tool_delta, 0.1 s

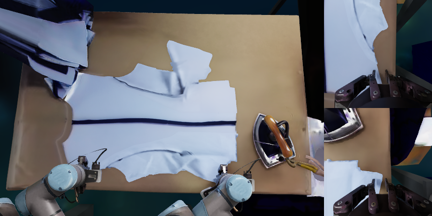R 246 1224 -86, 0 100 -1, -3 -1 -100, 35. L -283 1224 -54, 0 100 -1, -4 -1 -100, 35. Camera 1250, 2 99 17, 100 -2 0

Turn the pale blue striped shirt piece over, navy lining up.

R499503503500500500499 L500501503500500500501
